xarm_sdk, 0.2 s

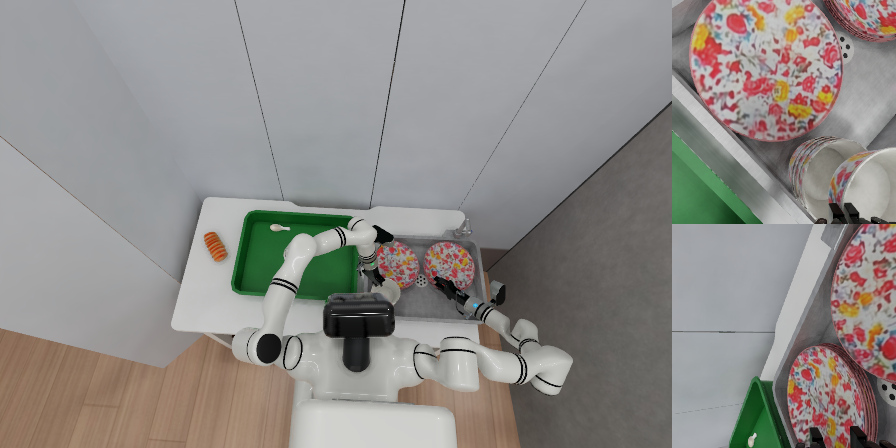R 316 -308 157, 65 62 -44, -32 -31 -90, 26. L 296 -74 171, -19 -23 -95, -62 -73 30, 4. Camera -120 48 1435, 46 3 -89, 6 -100 0
right.set_servo_cartesian([316.3, -307.8, 157.0, -116.3, -0.2, -46.4])
right.set_gripper_position(378)
left.set_servo_cartesian([295.9, -74.3, 170.7, 162.6, -0.2, -40.2])
left.set_gripper_position(63)

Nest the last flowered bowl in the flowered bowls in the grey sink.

right.set_servo_cartesian([316.2, -307.8, 157.2, -116.4, -0.2, -46.5])
right.set_gripper_position(395)
left.set_servo_cartesian([296.0, -74.7, 170.9, 162.5, -0.2, -40.3])
left.set_gripper_position(0)
